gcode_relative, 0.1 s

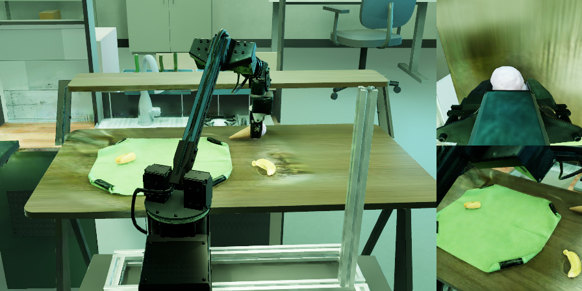R 474 -164 28, 27 -1 -96, -96 4 -27, 39. Camera -663 -38 445, 93 -3 -38, -3 -100 0

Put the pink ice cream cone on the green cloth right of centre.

G91 G1 X-2.0 Y0.9 Z9.4 A-0.2 B-0.5 C0.0 S0.0
